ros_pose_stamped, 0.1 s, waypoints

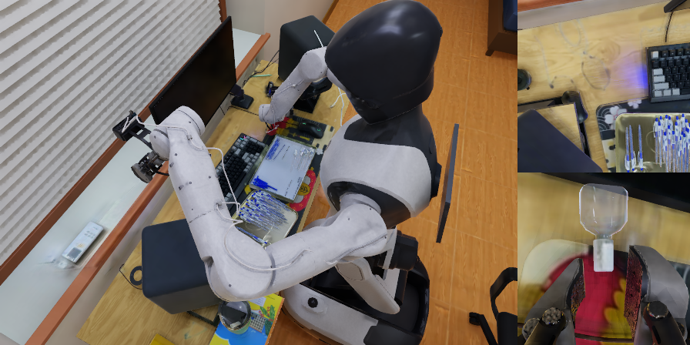R 419 -484 28, -3 -77 -64, -94 -19 27, 26. L 559 243 439, 57 -8 -82, -14 -99 0, 120. Camera 78 581 1132, 24 -50 -83, -91 -42 -1
right_pose: {position: {x: 0.4192, y: -0.4843, z: 0.0279}, orientation: {x: 0.737, y: -0.527, z: 0.234, w: 0.353}}
right_gripper: {position: 0.0258}
left_pose: {position: {x: 0.5594, y: 0.2433, z: 0.4389}, orientation: {x: 0.950, y: -0.068, z: 0.303, w: 0.020}}
left_gripper: {position: 0.1202}

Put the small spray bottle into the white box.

right_pose: {position: {x: 0.4189, y: -0.4892, z: 0.0219}, orientation: {x: 0.737, y: -0.526, z: 0.235, w: 0.354}}
right_gripper: {position: 0.0272}
